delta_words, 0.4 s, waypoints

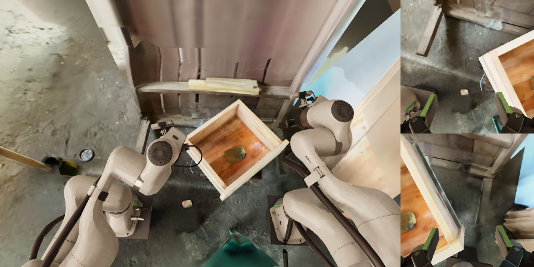R 395 908 467, -6 93 36, 98 -2 22, 91. L -133 907 339, -5 93 37, 97 -4 24, 91. Camera 1490, -1 91 42, 100 1 0

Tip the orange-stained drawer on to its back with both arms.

R left 48 down 23 tipnear 7 ccw 16 tipright 2 close 5 L right 126 down 22 near 60 tipnear 7 ccw 16 tipright 2 close 5
